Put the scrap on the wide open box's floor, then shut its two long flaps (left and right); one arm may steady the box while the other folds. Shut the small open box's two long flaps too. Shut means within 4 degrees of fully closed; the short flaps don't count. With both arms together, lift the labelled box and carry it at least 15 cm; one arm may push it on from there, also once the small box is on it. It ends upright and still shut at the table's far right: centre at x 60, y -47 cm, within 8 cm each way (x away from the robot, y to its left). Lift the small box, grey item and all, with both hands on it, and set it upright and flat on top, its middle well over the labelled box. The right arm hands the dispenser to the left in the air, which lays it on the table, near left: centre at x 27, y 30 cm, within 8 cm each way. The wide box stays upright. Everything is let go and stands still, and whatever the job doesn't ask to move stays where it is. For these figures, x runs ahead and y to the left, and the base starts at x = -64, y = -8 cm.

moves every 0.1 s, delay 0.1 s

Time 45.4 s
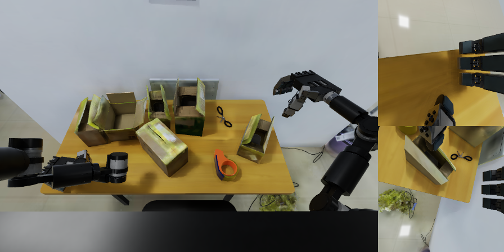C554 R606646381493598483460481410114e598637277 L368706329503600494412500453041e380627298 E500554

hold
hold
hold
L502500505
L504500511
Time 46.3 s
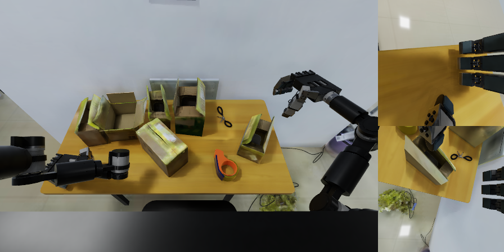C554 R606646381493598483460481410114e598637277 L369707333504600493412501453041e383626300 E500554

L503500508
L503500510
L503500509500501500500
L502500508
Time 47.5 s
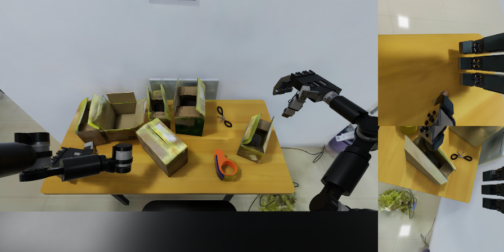C554 R606646381493598483460481410114e598637277 L371707341504600493411500455041e387625302 E500554

L501500503
L501500503
L501500502
L501500502
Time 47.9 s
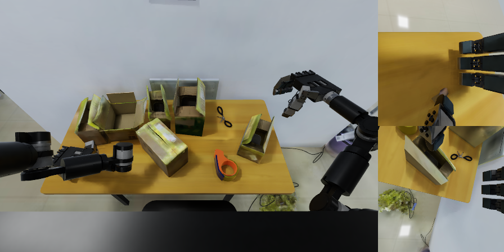C554 R606646381493598483460481410114e598637277 L372707342504600493411500455041e388625303 E500554

L501500502
L501500503
L501500503500501500500
L501500503
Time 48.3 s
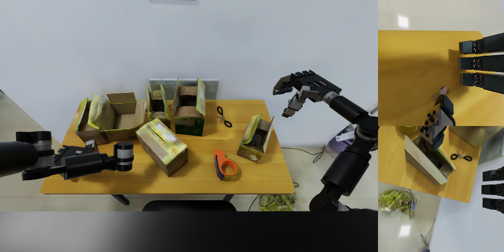C554 R606646381493598483460481410114e598637277 L372707343504600493410500455041e389625303 E500554

L500500502
L500500502
L501500503
L501500503
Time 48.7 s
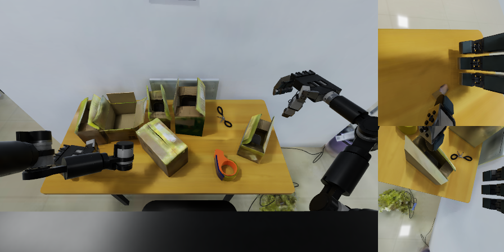C554 R606646381493598483460481410114e598637277 L372707344504600493410500456041e389625303 E500554

hold
hold
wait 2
L500503500500498500500
L501504501500495500500
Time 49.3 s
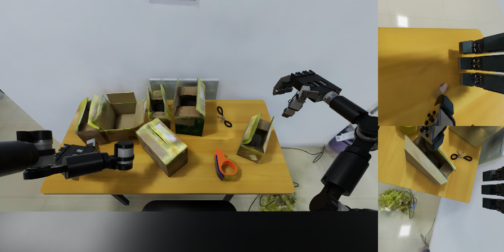C554 R606646381493598483460481410114e598637277 L372707344504600493410500456041e390625303 E500554

L502504501500494500500
L502504502500495500500
L502503501500497500500
L502503501
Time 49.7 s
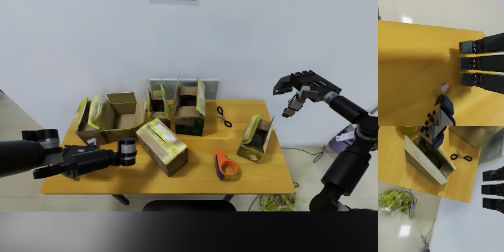C554 R606646381493598483460481410114e598637277 L373708345504600493414500449041e396624304 E500554

L500503500
L500503500
L500503500
L500502500
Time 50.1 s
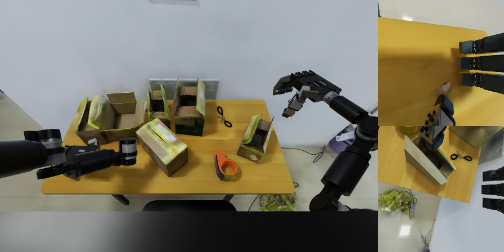C554 R606646381493598483460481410114e598637277 L373710345504600493414500449041e399624304 E500554

L500502500
L500503500
L500503500
L500503500
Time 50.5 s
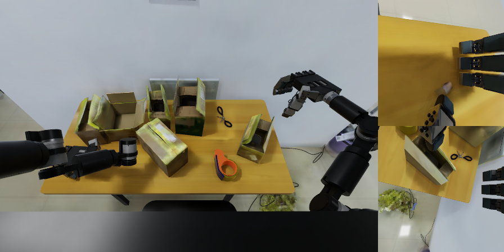C554 R606646381493598483460481410114e598637277 L373711345504600493414500449041e400624304 E500554

L501503500
L501503500
L500503500
L500502500500499500500
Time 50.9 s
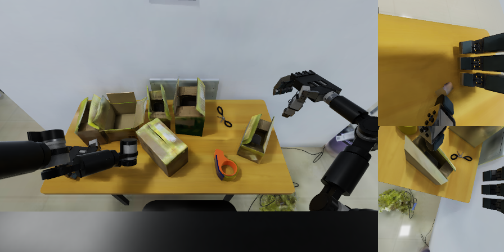C554 R606646381493598483460481410114e598637277 L373711345503600493414499449041e402624303 E500554

hold
hold
hold
hold
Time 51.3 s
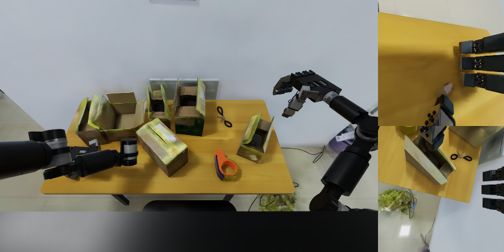C554 R606646381493598483460481410114e598637277 L373712345503600493415499448041e404624303 E500554

L501500500
L502500500
L501502499500500500490
L499504499500500500490
L498503499500500500495
L499503499500500500492
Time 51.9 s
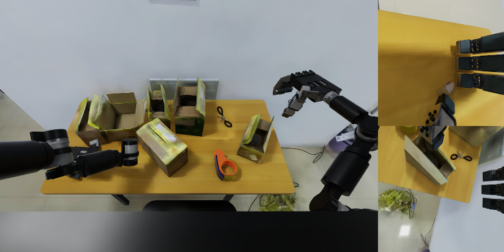C554 R606646381493598483460481410114e598637277 L373712345504600494414500448026e405624303 E500554

L499503499500500500495
L500503499500500500492
hold
hold
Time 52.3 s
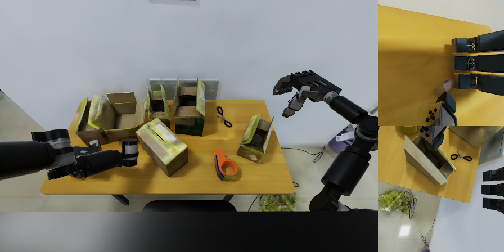C554 R606646381493598483460481410114e598637276 L373713346504600495414501449016e406624303 E500554

hold
hold
L500497499
L500495499
L499494498
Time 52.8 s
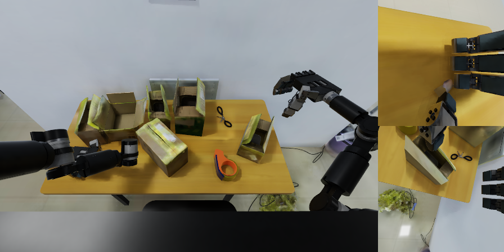C554 R606646381493598483460481410114e598637277 L373712346504600494414500448016e405624303 E500554

L499493499
L498493499
L499493500
L499496500
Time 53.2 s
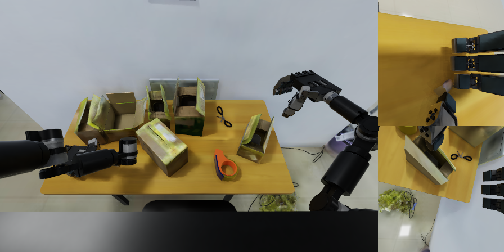C554 R606646381493598483460481410114e598637277 L373710346504600494414500448016e400624304 E500554

hold
hold
hold
L504500500499500499500e500500500
L514500501497502498500e501501499
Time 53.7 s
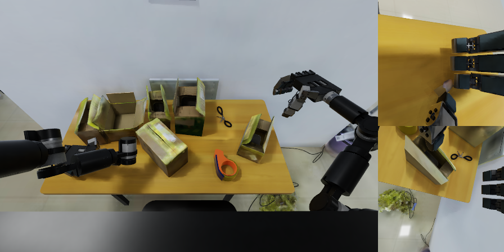C554 R606646381493598483460481410114e598637277 L373709346504600494414500448016e399624304 E500554

L526498503496504496500e501502498
L537494505495506494500e501503497
L544488507494508493500e501503496
L547481509495508492500e502504495
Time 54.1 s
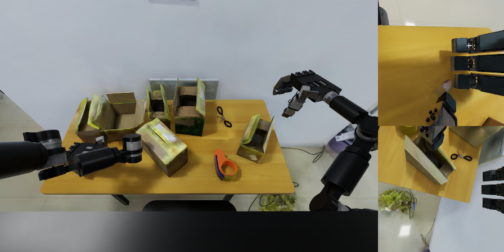C554 R606646381493598483460481410114e598637277 L385708347510598485411503454016e400625303 E500554

L546473510496507492500e503504495
L542466511497507493500e504504494
L536460512499506493500e504504494
L528457510500503494500e503504495
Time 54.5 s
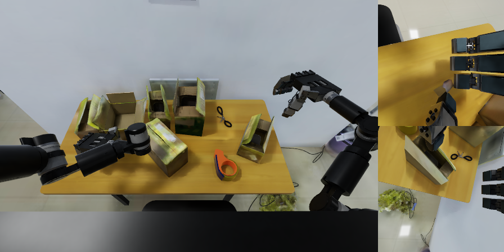C554 R606646381493598483460481410114e598637277 L404695351519595477407510464016e400626301 E500554

L518456508501501494500e503504495
L512457506502500494500e502504495
L505462503502499496500e502503496
L501469501502498497500e501503497
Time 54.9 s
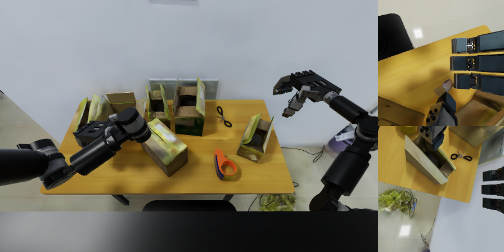C554 R606646381493598483460481410114e598637277 L412677354526594476407518467016e402628299 E500554

L499477499502498497500e500502497
L499486499e499502498
L499495500e500501499
hold
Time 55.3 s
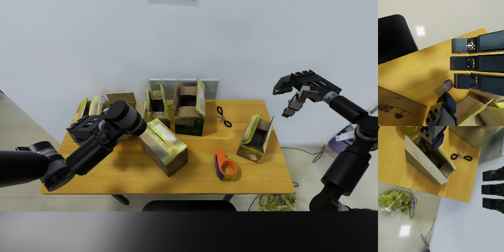C554 R606646381493598483460481410114e598637277 L412669354530593479409521465016e402628298 E500554

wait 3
L501500502500501500500e498500501
L502500509500505500500e496498504
L505499519500511500500e493496508
L507498528500515501500e490493513
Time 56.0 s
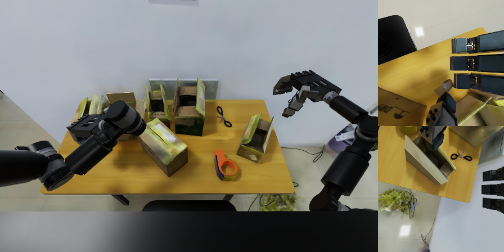C554 R606646381493598483460481410114e598637277 L412669356528593477407521470016e401628299 E500554

L510497535499519501500e487489517
L513498539499523502500e484486520
L515499541498525502500e481484521
L516501540497526501500e479481522
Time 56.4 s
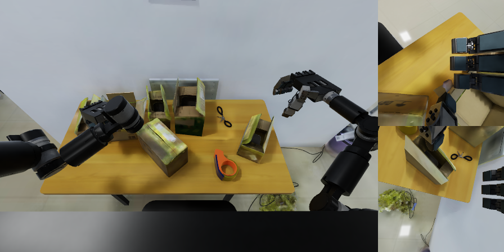C554 R606646381493598483460481410114e598637277 L417668371519593469402519499016e395623306 E500554

L517502538497527500500e476478523
L516504533495527500500e475475522
L514506528494525500500e474473521
L512508522494524498500e473472519
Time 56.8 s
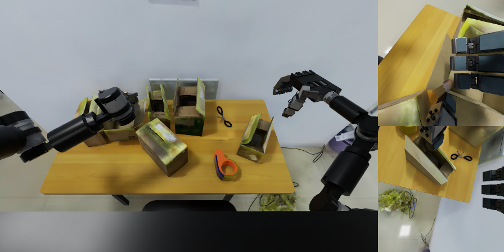C554 R606646381493598483460481410114e598637277 L425669386504591458409520536016e385614315 E500554

L508508517493522497500e471471516
L504507512492520496500e471470513
L501504508493517494500e470470510
L499502504493514492500e471471507
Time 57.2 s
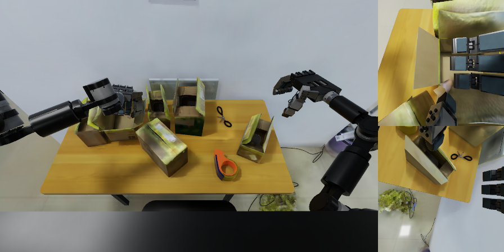C554 R606646381493598483460481410114e598637277 L428673392493586449426529560016e373601321 E500554

L497499502493511491500e472473504
L496496502494509490500e474475501
L496493501496507489500e476477499
L496491501497504490500e478480498
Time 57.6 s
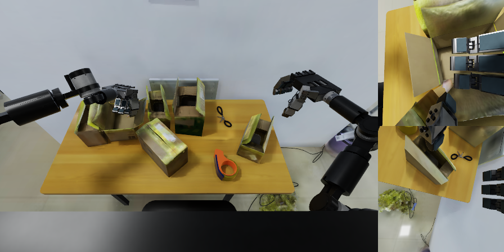C554 R606646381493598483460481410114e598637277 L427672393495582443441544568016e362591323 E500554

L496490502498503491500e483483497
L496490503498502492500e486487497
L497492502499501494500e490491497
L499495501500500496500e494494498
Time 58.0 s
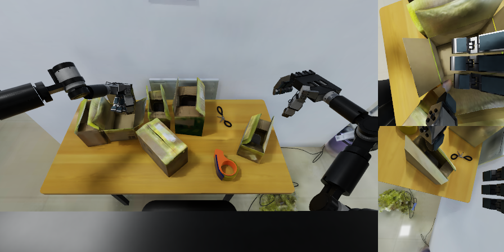C554 R606646381493598483460481410114e598637277 L426669393503580440450553568016e355584322 E500554

Le498498499
hold
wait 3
L498506499
L496512499
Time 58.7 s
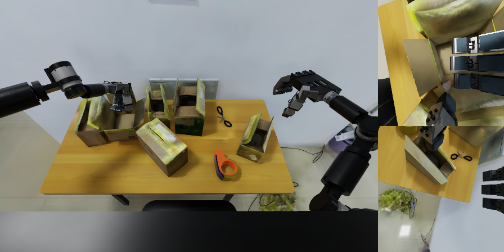C554 R606646381493598483460481410114e598637277 L426668394505580440451554568016e354583322 E500554

L495514498500499500500
L496509498e499514494
L497510499e500516494
L497514499
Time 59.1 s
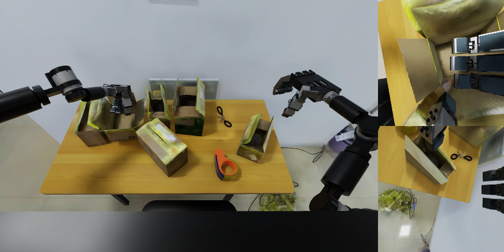C554 R606646381493598483460481410114e598637277 L424672394506580440451554568016e354586320 E500554

L496515499
L496511500
L497511499
L497513499
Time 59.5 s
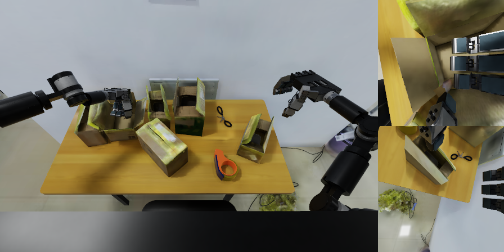C554 R606646381493598483460481410114e598637277 L422677393506580440451555568016e354589319 E500554

L497515499e503511496
L498512500e503510497
L497512499
L497513499
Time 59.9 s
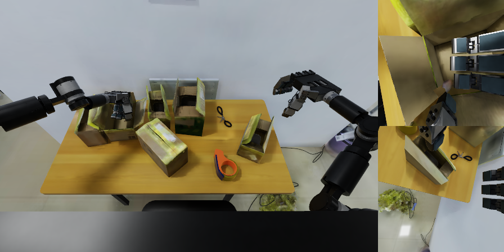C554 R606646381493598483460481410114e598637277 L421682393506580440451555568016e355593318 E500554

L497515499
L497512500
L497512500
L497513499
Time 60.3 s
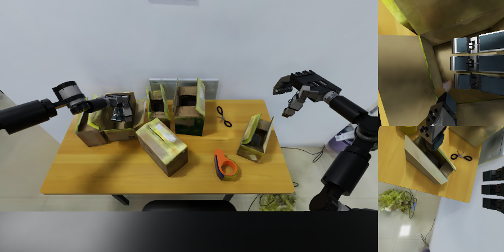C554 R606646381493598483460481410114e598637277 L420688393506580440451555568016e355595317 E500554

L497514499
L497511499
L498511499
L497513500
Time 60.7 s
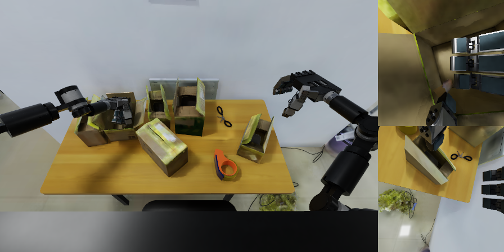C554 R606646381493598483460481410114e598637277 L419693392506580440451555568016e357597317 E500554

L496515500
L498512499
L498512499
L497513499
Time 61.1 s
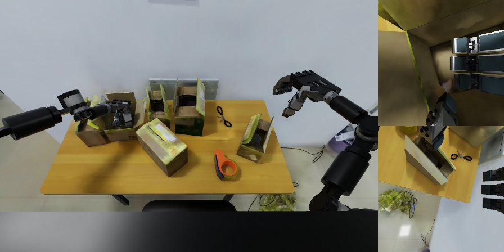C554 R606646381493598483460481410114e598637277 L417698392506580440451555568016e358599316 E500554

L496514499
L498511500
L498511500
L497513499
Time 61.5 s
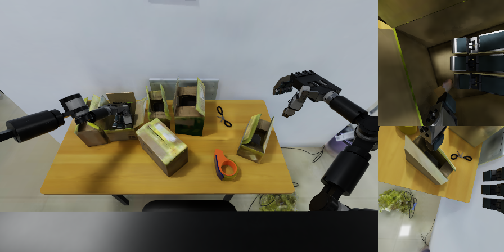C554 R606646381493598483460481410114e598637277 L416703392506580440451555568016e360602316 E500554

L497515499
L498512499
L499506499
hold
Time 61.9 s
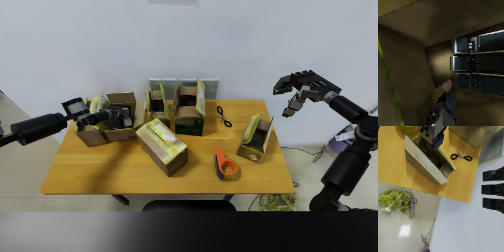C554 R606646381493598483460481410114e598637277 L415708392506580440451555568016e362604315 E500554

L500500500500500500505
L500500500500500500505
hold
hold
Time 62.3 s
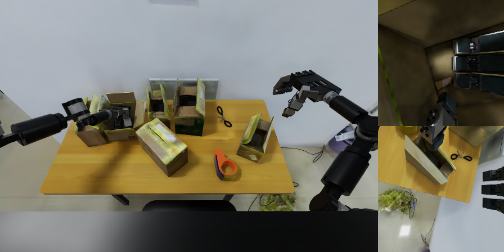C554 R606646381493598483460481410114e598637277 L415708392506580440451555568020e362604315 E500554

hold
L500500500500500500506
L500500500500500500506
hold
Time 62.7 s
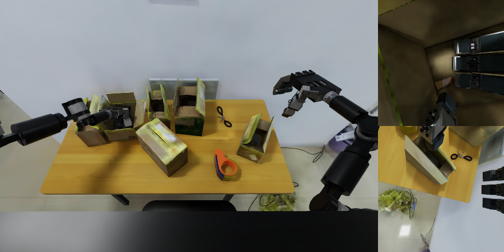C554 R606646381493598483460481410114e598637277 L415708392506580440451555568025e362604315 E500554

hold
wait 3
L501494500
L503489500
L503487501
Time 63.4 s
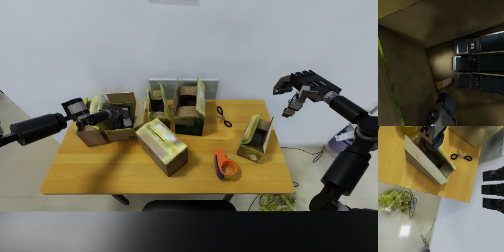C554 R606646381493598483460481410114e598637277 L415707392505580440451554568026e361604315 E500554

L503486501
L502487500
L503487501
L503487501
